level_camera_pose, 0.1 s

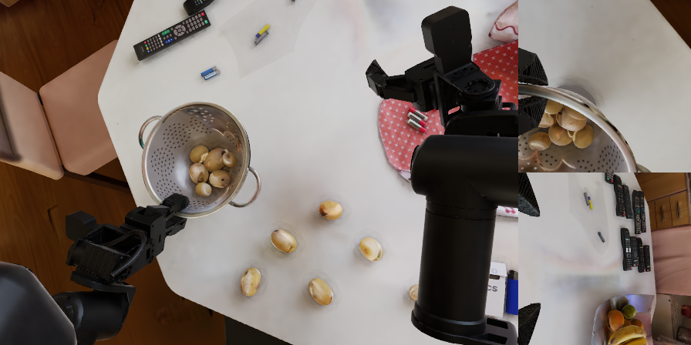R 59 703 363, -32 58 75, 93 5 37, 95. L -377 795 109, 15 88 45, 27 -47 84, 12. Camera 915, -26 94 21, 96 26 0
R515676341468558575593505537095 L406699277515588545527453584012

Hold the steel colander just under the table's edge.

L405697278515587546526451583000
